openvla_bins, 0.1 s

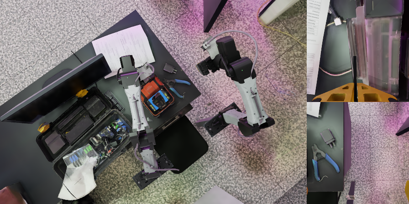R 240 -189 1149, -28 -28 92, 80 -60 6, 94. L -88 -108 1309, 5 -6 100, 59 81 2, 1. Camera 1429, 0 -11 -99

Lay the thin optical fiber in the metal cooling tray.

128 128 128 128 128 128 255 128 128 130 128 128 128 0
